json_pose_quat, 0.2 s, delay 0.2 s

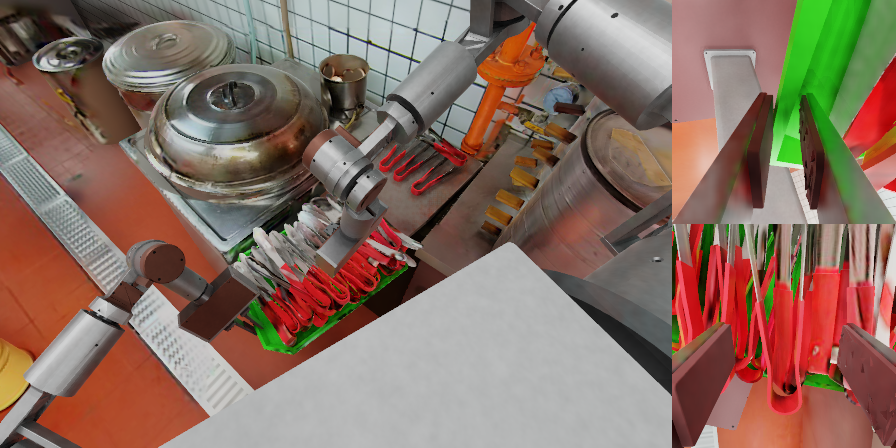R 346 -220 147, 23 -5 -97, 34 -93 12, 51. L 350 20 -3, -41 -38 -83, 18 -93 33, 12. Base. Head -30 56. Camera 53 -30 764, 50 -28 -82, -49 -87 0
{"right": {"position": [0.346, -0.220, 0.147], "rotation": [0.043, 0.977, 0.178, 0.109], "gripper": 0.051}, "left": {"position": [0.350, 0.020, -0.003], "rotation": [0.184, 0.955, 0.052, -0.225], "gripper": 0.012}, "base": [0.000, 0.000, 0.000], "head": [-0.523, 0.977]}

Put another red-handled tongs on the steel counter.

{"right": {"position": [0.357, -0.218, 0.111], "rotation": [0.028, 0.975, 0.194, 0.105], "gripper": 0.052}, "left": {"gripper": 0.000}, "head": [-0.521, 0.976]}
